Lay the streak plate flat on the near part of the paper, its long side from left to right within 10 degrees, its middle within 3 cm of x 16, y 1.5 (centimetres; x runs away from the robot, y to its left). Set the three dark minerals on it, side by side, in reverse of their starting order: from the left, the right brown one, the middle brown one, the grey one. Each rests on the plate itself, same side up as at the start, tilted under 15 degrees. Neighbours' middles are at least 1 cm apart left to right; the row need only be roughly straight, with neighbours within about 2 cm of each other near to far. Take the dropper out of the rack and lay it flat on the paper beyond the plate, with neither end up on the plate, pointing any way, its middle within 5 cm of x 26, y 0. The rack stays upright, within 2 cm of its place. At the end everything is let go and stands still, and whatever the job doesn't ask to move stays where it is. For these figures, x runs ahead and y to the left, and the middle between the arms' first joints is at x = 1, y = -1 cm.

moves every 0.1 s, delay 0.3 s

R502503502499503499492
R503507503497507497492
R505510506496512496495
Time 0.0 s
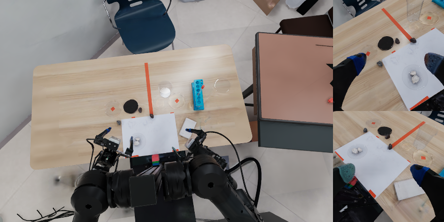C576 R518712275429545554559496581094e569659204 L455710280525546585591518464095e439668185

R505512506495514496500
R506514507493517495500
R506514508493518495500
R506514509493518496500
R506515509492518496500
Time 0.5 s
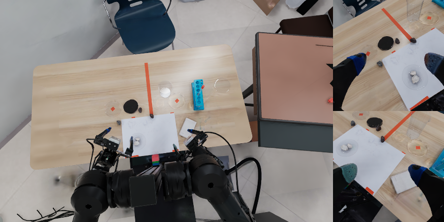C576 R522719278448557564575496566087e563662201 L455710280525546585591518464095e439668185

R506515508492518497500
R506514508492517498500
R507515508492517497500
R507516508491518497500
R506517507491518499500
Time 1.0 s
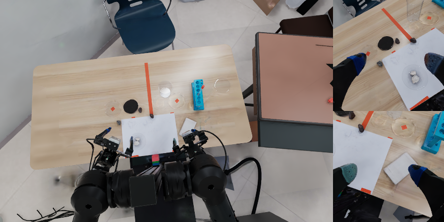C576 R526727283472569567592498540087e552669199 L455710280525546585591518464095e439668185

R506517507491518499500
R506517507490517499500e492518515
R505517507490517500500e497519518
R506517508491517500500
R506517507491517501500
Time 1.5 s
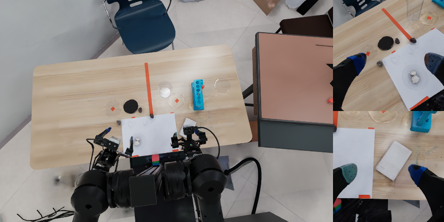C576 R529734287494579561599499512087e544677203 L455710280525546585591518464095e439668185

R506517507491517502500e496517522
R507516506491516502500e501515522
R504511504494510501500
R502509502495508501500
R502510501495509502500
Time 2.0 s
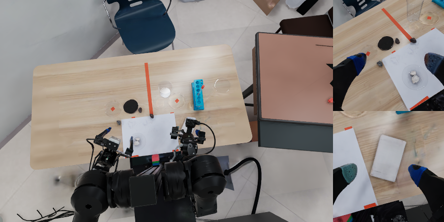C576 R533742291508587548598500483087e540685212 L455710280525546585591518464095e439668185

R503509502495509502500
R505508502496508501500e499505511
R504508502496507501500e500505510
R503508501496507501500
R503508501496507501500
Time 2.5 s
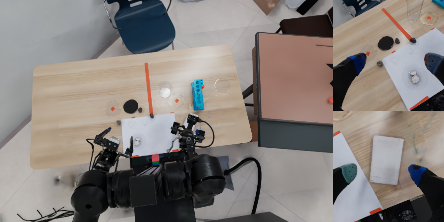C576 R534745293512591541595501470087e539689218 L455710280525546585591518464095e439668185

R503505500497505501500
R501503499
R501502498
R500502498
R501501498
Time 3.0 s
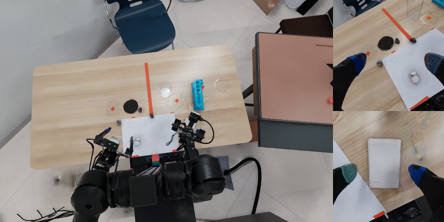C576 R535748294514592536593500463087e538690221 L455710280525546585591518464095e439668185

R500501498
R500501498
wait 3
R500506500
R501510500
R501510501
R501506502
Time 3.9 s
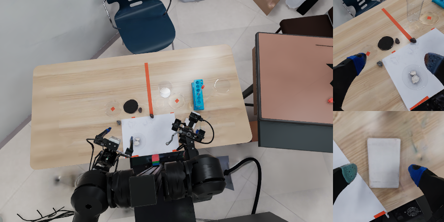C576 R535749293514593534592501462087e538690222 L455710280525546585591518464095e439668185

R500506502
R500506502
R500507502
R500507502
R500504502
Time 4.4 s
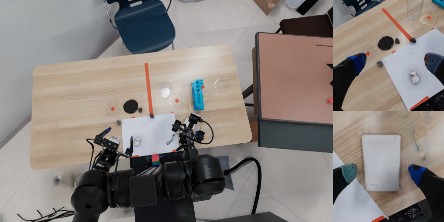C576 R536753293514593534592500461087e537691222 L455710280525546585591518464095e439668185

R500501502
hold
hold
hold
R499501500500500500460
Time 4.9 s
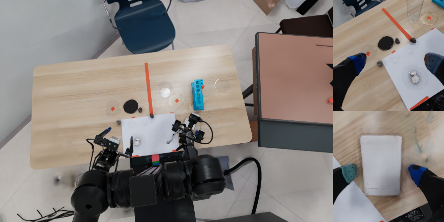C576 R536754293514593534592500461087e536691223 L455710280525546585591518464095e439668185

R499500500500500500460
R498500500500500501460
R498500500500500501460
R499500500500500501460
R499500500500500501460
R499493500
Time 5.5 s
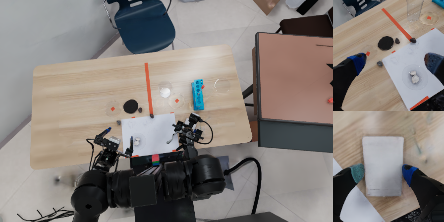C576 R536755294515593535592500461063e536691223 L455710280525546585591518464095e439668185

R498486499
R497484500501495499490
R496484501502489498490
R492489498501483498490
R490492498502481498490
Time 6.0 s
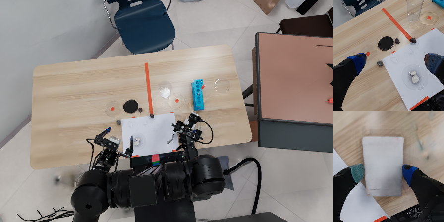C576 R534752293511593534593502462063e538690222 L455710280525546585591518464095e439668185

R488496496502480498490
R488497496502479498490
R488497496502479498490
R488496497502479498490e520496503
R487497497502479499490e520496504
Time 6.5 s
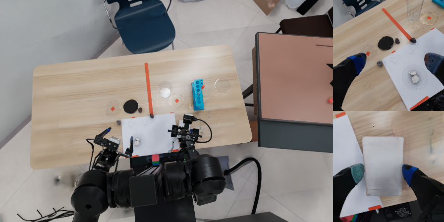C576 R527749290500594535600502494063e543689220 L455710280525546585591518464095e439668185

R486497497502479499490
R486497498502479499490
R486497497502479499490
R487497498502479499490
R486496499503479500490
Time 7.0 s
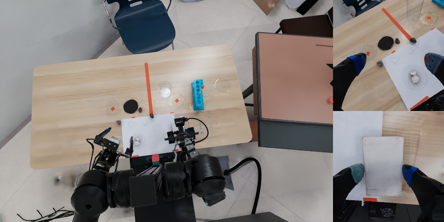C576 R519749286486594533594502533063e551687221 L455710280525546585591518464095e439668185

R486496500503479500490
R486497499503479499490
R486497499502479499490
R486498498502479499490
R487498499502479499490
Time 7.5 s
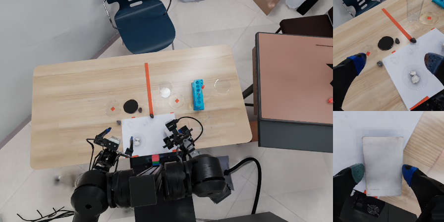C576 R511749282475593526576502565063e556687225 L455710280525546585591518464095e439668185

R487499497502479499490
R488499498502479499490
R487499497502479499490
R487499498502480499490
R487499497502480500490
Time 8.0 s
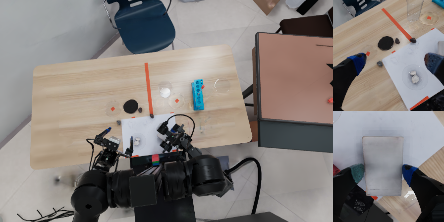C576 R504748279467593517551503586063e558687231 L455710280525546585591518464095e439668185

R487499497502479500490
R488500497502479499490
R486501498503479499490
R486502498502480500490e501500527
R487504498501483501490e502498528
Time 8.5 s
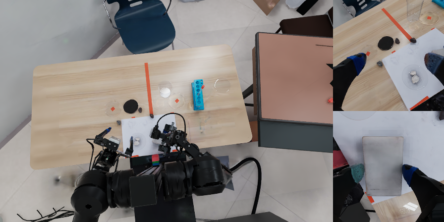C576 R497749275463593503513502599063e558688239 L455710280525546585591518464095e439668185

R492505500502486500490
R496507501502491499490
R497506501502496500490
R498506502e504496515
R499507502e505495517
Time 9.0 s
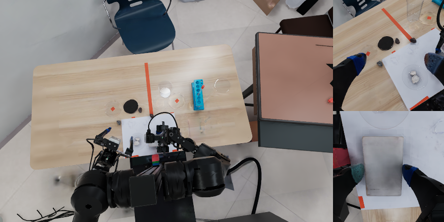C576 R492751273464593495490501599063e557688248 L455710280525546585591518464095e439668185

R502507503
R502506503
R500503502
R500501504e501498506
R500500504e501498506
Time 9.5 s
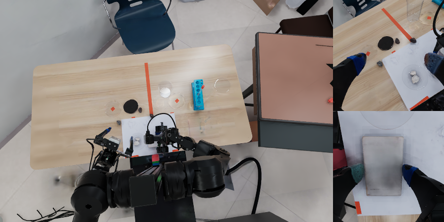C576 R492754272463593494489502599063e557688252 L455710280525546585591518464095e439668185

R500499503
R501499502
R500499502
R500500502
hold
